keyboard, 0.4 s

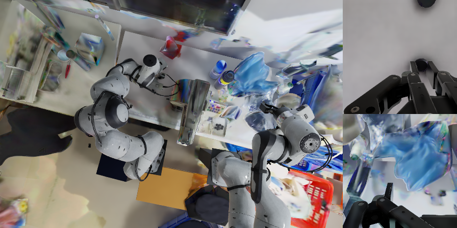R 486 967 120, 8 87 48, -98 0 18, 88. L -101 1347 347, 0 100 -1, -98 0 18, 19. Camera 1326, 0 100 8, 100 0 0

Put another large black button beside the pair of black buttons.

L> z10
